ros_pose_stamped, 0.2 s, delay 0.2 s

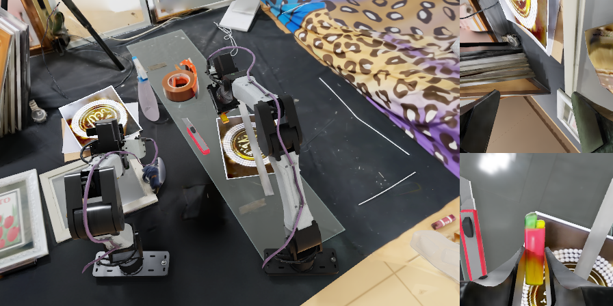R 516 -15 79, 52 26 -82, 43 -90 -2, 21. L 327 370 122, 71 39 -59, -61 -9 -78, 87. Camera -415 -24 1040, 61 -1 -79, -2 -100 0
right_pose: {position: {x: 0.5161, y: -0.0154, z: 0.0788}, orientation: {x: -0.931, y: -0.204, z: -0.294, w: 0.077}}
right_gripper: {position: 0.0211}
left_pose: {position: {x: 0.3268, y: 0.3699, z: 0.1215}, orientation: {x: -0.713, y: 0.537, z: -0.185, w: 0.411}}
left_gripper: {position: 0.0865}

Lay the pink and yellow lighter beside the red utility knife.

right_pose: {position: {x: 0.5201, y: 0.0321, z: 0.0330}, orientation: {x: -0.941, y: -0.182, z: -0.279, w: 0.057}}
right_gripper: {position: 0.0083}
left_pose: {position: {x: 0.3266, y: 0.3699, z: 0.1213}, orientation: {x: -0.713, y: 0.537, z: -0.185, w: 0.411}}
left_gripper: {position: 0.0868}
